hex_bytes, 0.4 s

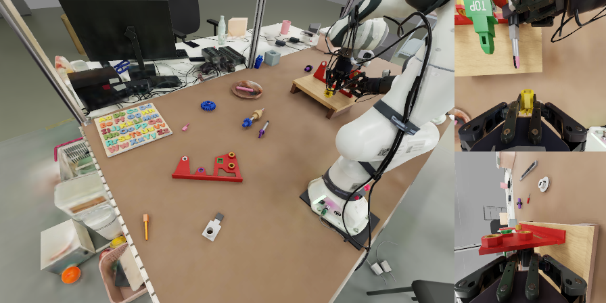R 721 522 985, -47 46 75, 26 89 -38, 25. L 570 494 858, 4 100 -4, 50 -6 -86, 29. Camera 669, 5 76 65, 100 -7 0

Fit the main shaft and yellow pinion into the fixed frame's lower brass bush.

7FE7FE805800800800FFD800800800800800800FFD
